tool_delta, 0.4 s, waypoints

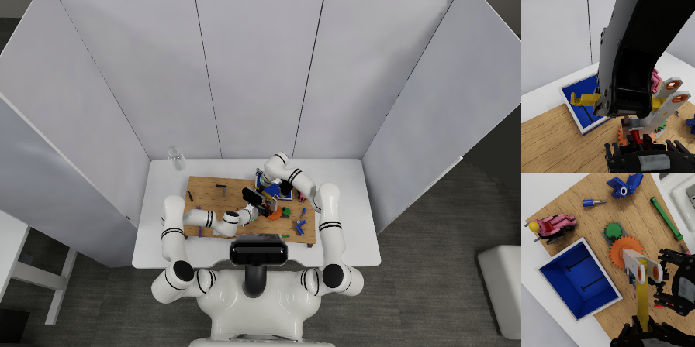R 21 1253 609, -18 97 14, -55 1 -83, 13. L 45 1317 551, 42 76 50, 81 -7 -58, 20. Camera 1510, 2 87 48, 100 -2 0

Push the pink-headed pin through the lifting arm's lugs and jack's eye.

R500500500500500500487 L497501489499500500499
